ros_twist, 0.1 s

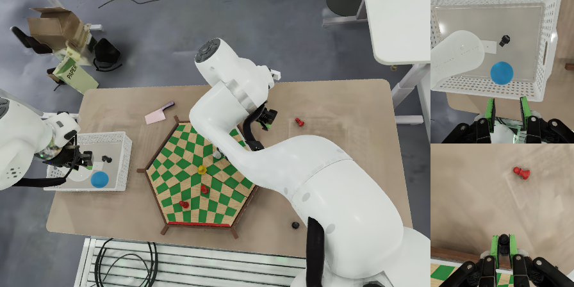R 637 -189 104, -6 -35 -93, -42 -84 34, 12. L 464 371 171, -5 15 -99, 11 -98 -16, 34. Camera 296 -200 853, 33 21 -92, 8 -98 -19

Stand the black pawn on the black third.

right_twist: {linear: {x: -0.062, y: 0.241, z: 0.033}, angular: {x: -0.75, y: -1.01, z: 0.37}}
right_gripper: {position: 0.000}
left_twist: {linear: {x: 0.114, y: 0.031, z: -0.121}, angular: {x: -0.11, y: 0.55, z: -1.14}}
left_gripper: {position: 0.035}
